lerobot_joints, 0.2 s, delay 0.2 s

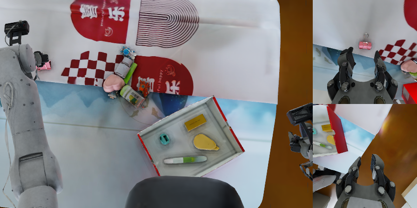R joints 8 10 -19 -125 -13 2 44, 350 -354 192, 45 22 -86, 43 -90 0, 30. L joints 47 -76 -104 -58 84 -5 -76, 535 451 80, 30 8 -95, 27 -96 0, 57. Camera 189 32 1287, 19 2 -98, 8 -100 0
{"right_j1.pos": 7.6, "right_j2.pos": 10.5, "right_j3.pos": -19.1, "right_j4.pos": -125.2, "right_j5.pos": -12.6, "right_j6.pos": 2.3, "right_j7.pos": 43.7, "right_grip.pos": 25, "left_j1.pos": 47.1, "left_j2.pos": -75.5, "left_j3.pos": -104.0, "left_j4.pos": -57.5, "left_j5.pos": 83.6, "left_j6.pos": -4.5, "left_j7.pos": -76.1, "left_grip.pos": 47}

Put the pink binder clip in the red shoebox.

{"right_j1.pos": 7.6, "right_j2.pos": 10.5, "right_j3.pos": -19.1, "right_j4.pos": -125.2, "right_j5.pos": -12.6, "right_j6.pos": 2.3, "right_j7.pos": 43.7, "right_grip.pos": 25, "left_j1.pos": 45.6, "left_j2.pos": -74.7, "left_j3.pos": -102.8, "left_j4.pos": -53.0, "left_j5.pos": 83.2, "left_j6.pos": -8.1, "left_j7.pos": -73.2, "left_grip.pos": 46}
